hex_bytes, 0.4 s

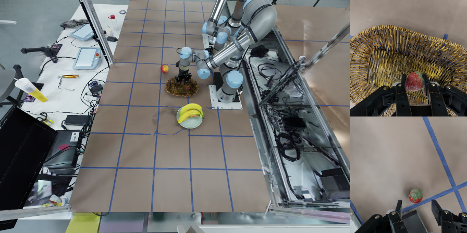R 367 972 1037, -1 100 0, 43 0 90, 54. L 99 973 855, 0 100 0, 97 0 26, 32. Camera 1030, 3 88 48, 100 -4 0

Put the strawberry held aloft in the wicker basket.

80080D92D80080080062D7FF7FE8A2800800800FFD
